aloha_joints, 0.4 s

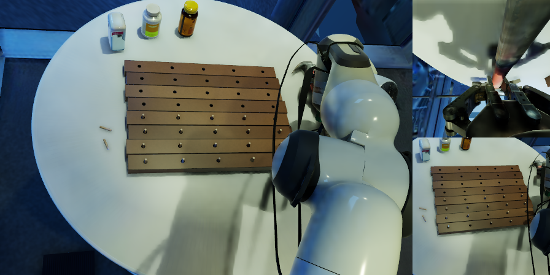R joints -21 71 -7 -62 74 156 -87, 803 -363 22, 71 4 -71, -5 100 1, 24. Camera 105 192 850, 48 -22 -85, -6 -98 21
[-0.375, 1.232, -0.115, -1.076, 1.299, 2.719, -1.525, 0.27]

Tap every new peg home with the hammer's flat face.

[-0.373, 1.254, -0.114, -1.049, 1.300, 2.729, -1.517, 0.00]
